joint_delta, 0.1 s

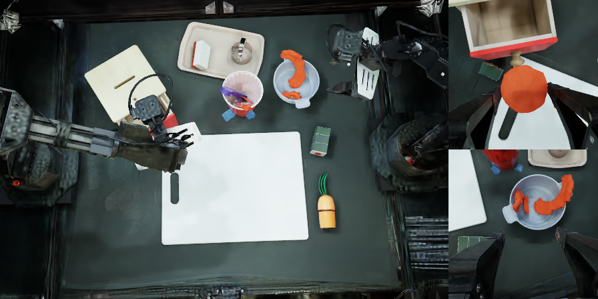R joints -56 -35 54 31 48 -59, 158 -258 165, 14 56 -82, 98 -22 1, 61. L joints -8 9 17 23 78 -132, 28 135 117, 41 17 -90, 42 -91 2, 55. Camera -227 -4 1053, 24 0 -97, -4 -100 -1

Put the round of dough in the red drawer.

R500500500500500500501 L602403523428499599497
